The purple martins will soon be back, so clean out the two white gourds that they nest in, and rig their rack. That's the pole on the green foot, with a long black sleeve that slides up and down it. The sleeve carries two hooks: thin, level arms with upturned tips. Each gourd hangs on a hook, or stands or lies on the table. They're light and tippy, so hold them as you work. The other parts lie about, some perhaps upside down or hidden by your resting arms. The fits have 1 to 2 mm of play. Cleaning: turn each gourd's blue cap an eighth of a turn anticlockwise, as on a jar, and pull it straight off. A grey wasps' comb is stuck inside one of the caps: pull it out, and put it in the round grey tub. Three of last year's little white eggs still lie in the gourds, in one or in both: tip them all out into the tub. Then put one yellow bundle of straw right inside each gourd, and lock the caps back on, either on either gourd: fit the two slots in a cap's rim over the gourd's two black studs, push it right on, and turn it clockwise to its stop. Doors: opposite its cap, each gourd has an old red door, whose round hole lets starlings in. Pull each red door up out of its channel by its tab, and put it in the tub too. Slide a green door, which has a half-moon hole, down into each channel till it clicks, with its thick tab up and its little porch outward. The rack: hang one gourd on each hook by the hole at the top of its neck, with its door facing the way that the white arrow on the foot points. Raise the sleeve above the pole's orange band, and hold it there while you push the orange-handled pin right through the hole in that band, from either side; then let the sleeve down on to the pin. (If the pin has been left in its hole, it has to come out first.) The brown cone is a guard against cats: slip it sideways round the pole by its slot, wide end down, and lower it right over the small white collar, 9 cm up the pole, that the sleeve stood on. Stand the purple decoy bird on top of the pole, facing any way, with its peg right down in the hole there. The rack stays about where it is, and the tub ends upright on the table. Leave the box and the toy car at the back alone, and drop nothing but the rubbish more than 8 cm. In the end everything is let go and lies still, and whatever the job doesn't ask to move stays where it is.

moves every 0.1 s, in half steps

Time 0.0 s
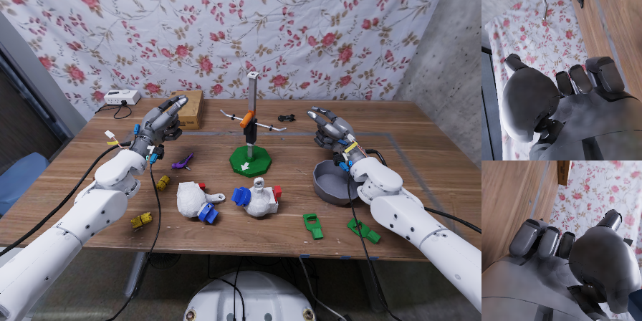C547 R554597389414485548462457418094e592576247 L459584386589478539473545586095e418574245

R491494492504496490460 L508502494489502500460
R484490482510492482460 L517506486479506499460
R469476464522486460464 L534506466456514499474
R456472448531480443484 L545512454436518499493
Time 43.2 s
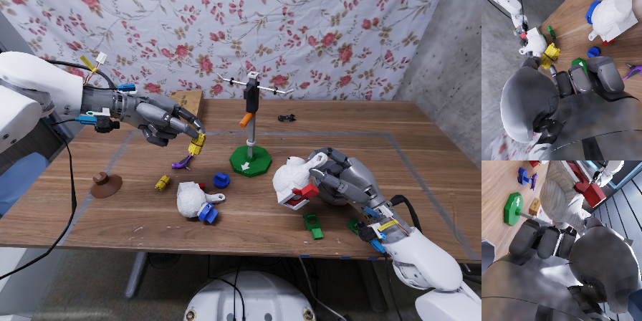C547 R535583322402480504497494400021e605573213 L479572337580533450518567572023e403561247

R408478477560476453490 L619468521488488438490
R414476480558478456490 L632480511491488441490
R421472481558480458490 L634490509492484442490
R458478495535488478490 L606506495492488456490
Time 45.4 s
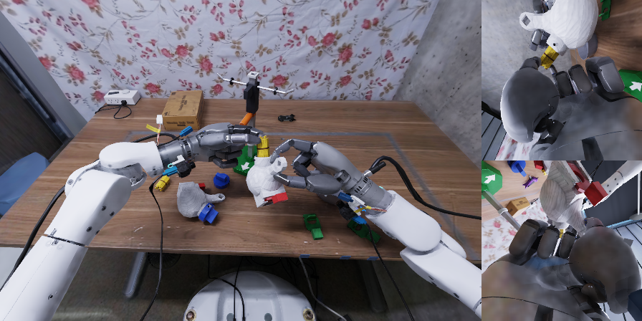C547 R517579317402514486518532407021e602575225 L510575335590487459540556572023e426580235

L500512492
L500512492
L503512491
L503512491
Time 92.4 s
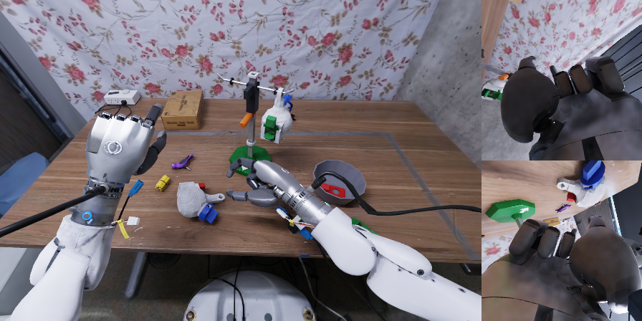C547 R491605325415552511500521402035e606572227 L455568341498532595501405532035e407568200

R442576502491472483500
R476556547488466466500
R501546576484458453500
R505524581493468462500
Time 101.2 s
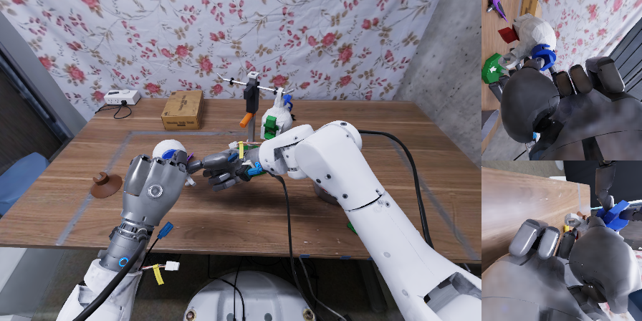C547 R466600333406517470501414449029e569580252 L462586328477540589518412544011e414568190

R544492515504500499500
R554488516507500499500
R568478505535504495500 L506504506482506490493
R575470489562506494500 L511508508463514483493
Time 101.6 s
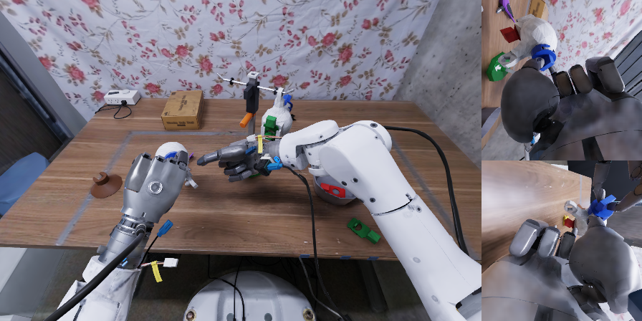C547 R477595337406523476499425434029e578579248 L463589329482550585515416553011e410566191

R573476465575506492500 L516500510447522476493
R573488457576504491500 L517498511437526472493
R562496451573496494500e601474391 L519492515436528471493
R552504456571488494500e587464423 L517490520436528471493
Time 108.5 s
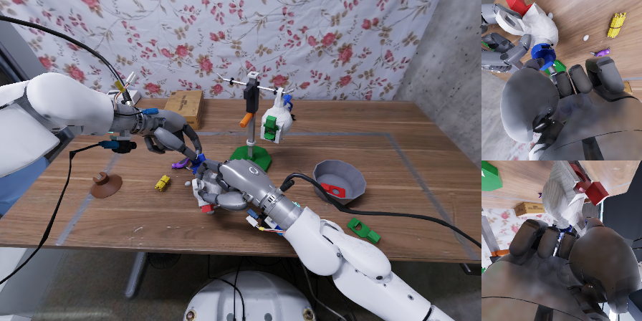C547 R476599321416552518511548413021e588582221 L473592338550581471486541590011e391549242

L493486510
L492486511
L490486510
L492486509
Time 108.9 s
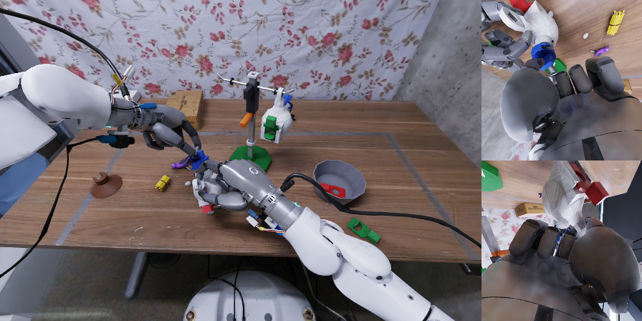C547 R476599321416552518511548413021e588582221 L473590339550581471487541590011e391549243

L492486509
L492484509
L493486507
L493490507
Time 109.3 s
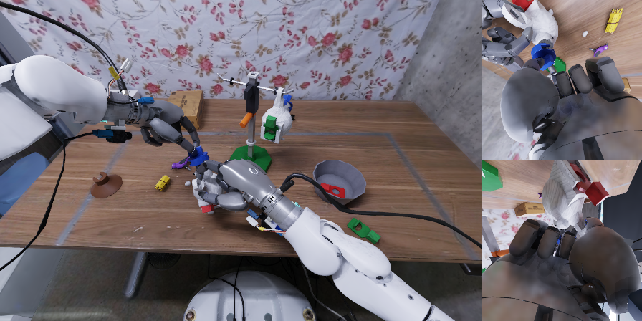C547 R476599321416552518511548413021e588582221 L472587340550581471487541590011e391548244

L494496506
L494498506
L496500504
L494500503
L494500503
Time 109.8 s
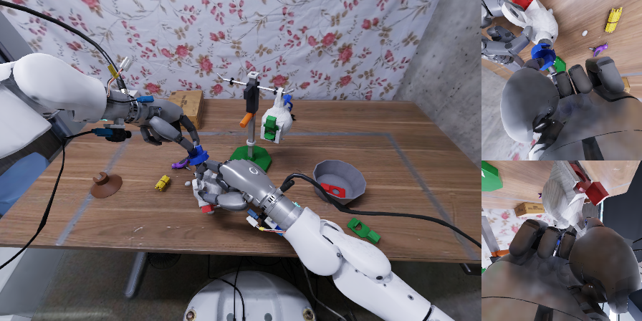C547 R476599321416552518511548413021e588582221 L472587340550581471486541590011e391548244

L497500503
hold
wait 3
L497496503
L494492509
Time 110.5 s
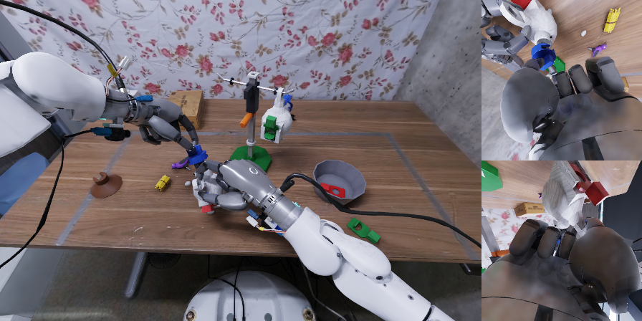C547 R476599321416552518511548413021e588582221 L471587341550581471486541590011e391547244

R523496503494502509490 L468462522
R547492504489504517490 L442436530
R592492509478508531490 L448444530
R622492510469512543490 L469468520
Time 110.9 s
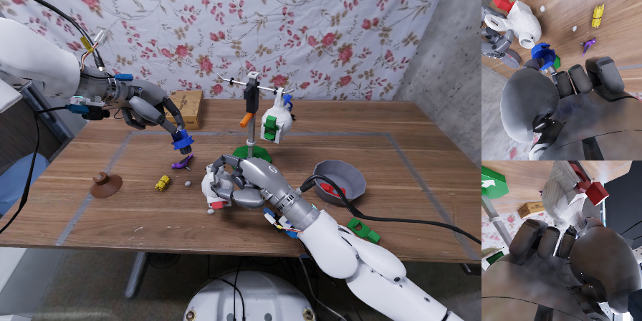C547 R488594322408536516499539408021e592580219 L463578345550581471486541590011e389544246

R637496511466514543490 L494490503
R636496507466512543490 L497494500
R634492506465512544490 L500496500
R633494507465512544490
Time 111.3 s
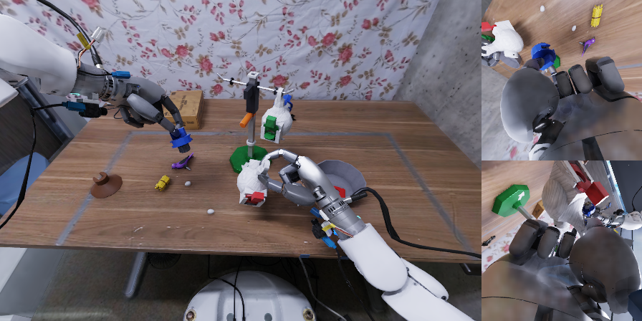C547 R515589325402507519482513403021e599577212 L463578345550581471486541590011e389543246

R630498504467514546490
R630500501467516548490
R629506500465518553490
R627508499465520556490
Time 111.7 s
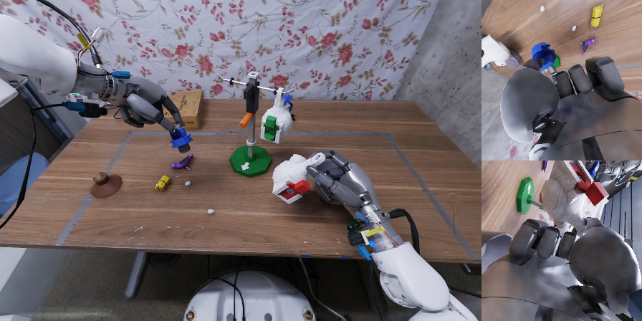C547 R542587328409476534470480407021e603573205 L463578345550581471486541590011e389543246

R626510500464522557490
R622508502464524560490
R611512519465522561490
R601516531468520564490
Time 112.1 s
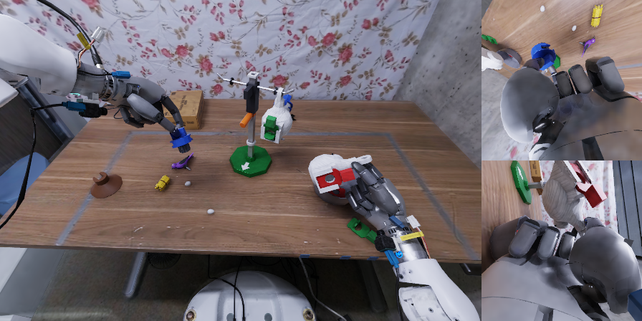C547 R567591332434452558473444422021e605569197 L463578345550581471486541590011e389543246

R570510532479514547490
R543502525488510530490
R519498513496504513490
R507494504
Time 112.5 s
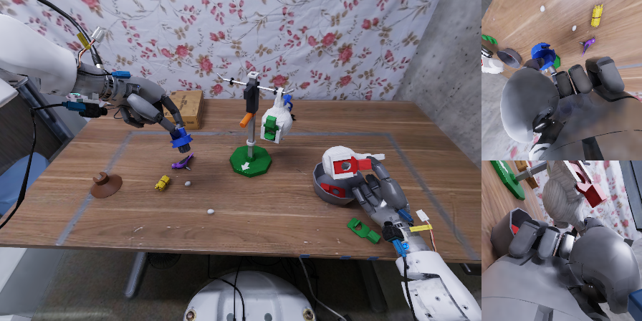C547 R575592336447446566480433429021e605569197 L463577345550581471486541590011e389543246

hold
hold
hold
hold
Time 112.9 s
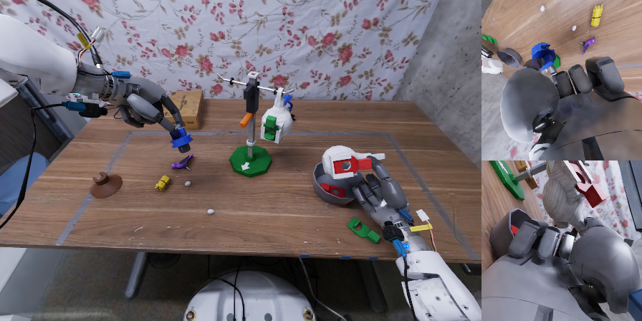C547 R575591336447446565480433428021e605569196 L463577345550581471486541590011e389543246

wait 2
R501502501496502507490
R503504500490504513490
R506508500479506524490
R508510500472510534490
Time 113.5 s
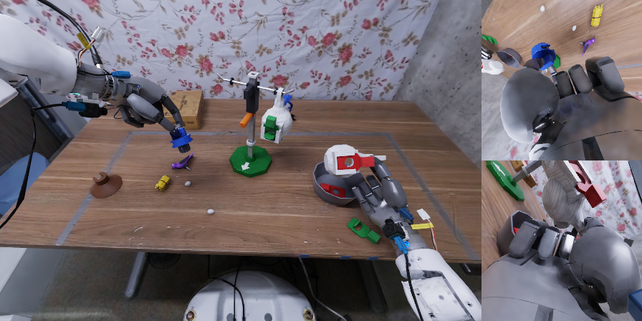C547 R578593337457447573486424437021e605568195 L463577345550581471486541590011e389543246

R507510499471510538490
R506510497468510541490
R507512499469510543490
R504510501472508543490
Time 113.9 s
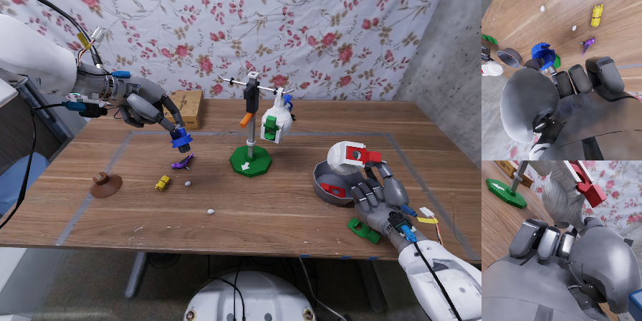C547 R580597337478456587507410456021e606566191 L463577345550581471486541590011e389543246

R507514504472508546490
R507512504472508546490
R507510504475508543490
R507510504476508544490
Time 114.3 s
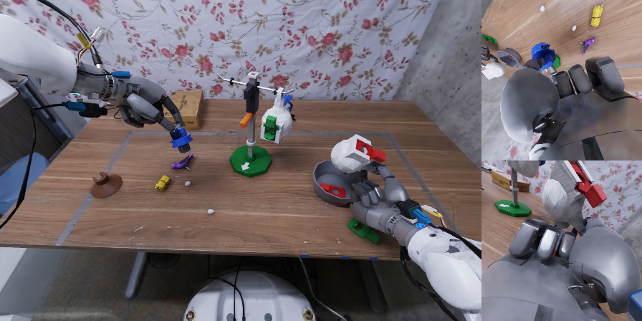C547 R582602337497471596535410474021e605566190 L463577345550581471486541590011e389543246

R507506504482506536490
R507500507488506527490
R503498506494502514490
R499496504497500506490
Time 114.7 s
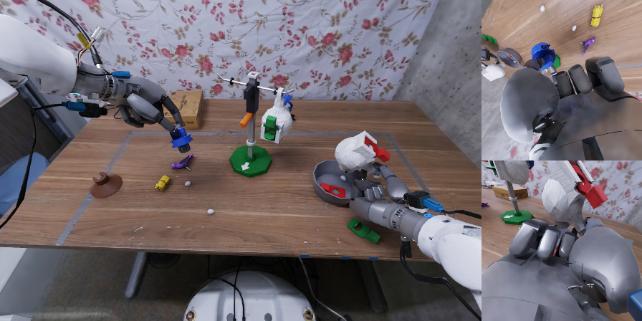C547 R583603338504479598548415480021e604567191 L463577345550581471486541590011e389543246

R497496500
R497496500
R497496500
hold
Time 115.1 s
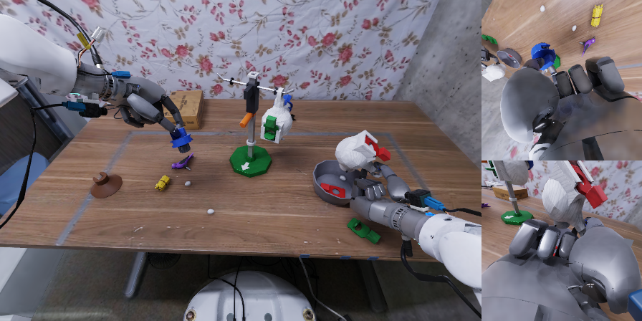C547 R583603338504479598549415480021e604567191 L463577345550581471486541590011e389543246

R496500499
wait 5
R497496500506498491490
R496490499513496481490
R490480496522492463490
R487476490531490446490
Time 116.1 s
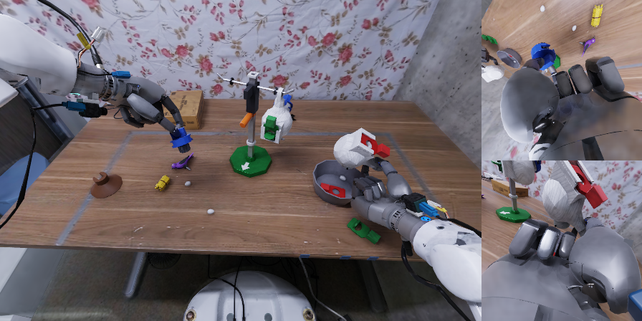C547 R582597338495466594532410469021e605566190 L463577345550581471486541590011e389543246

R476476488536486440490
R470480485536484440490
R456482485538480442490
R443480486540476444490
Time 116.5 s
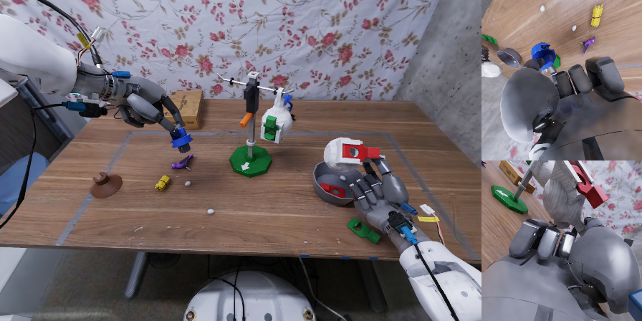C547 R574591336465449579499416446021e605566190 L463577345550581471486541590011e389543246

R423482487542470446490
R415480487543468447490
R405482485542464449490
R402482488542462449490
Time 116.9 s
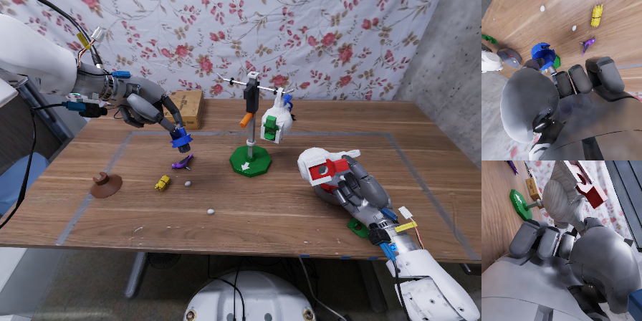C547 R555586331429449549488440421021e605569197 L463577345550581471486541590011e389543246

R402490491540462447490
R404496493540462447490
R404508493539460446490
R405516494538460444490
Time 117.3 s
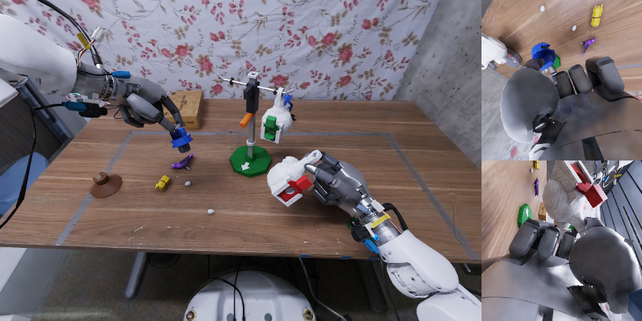C547 R534588327405473514496467406021e607571209 L463577345550581471486541590011e389543246

R407526495536462443490
R407532495536462443490
R407538495535462442490
R407540498535462442490
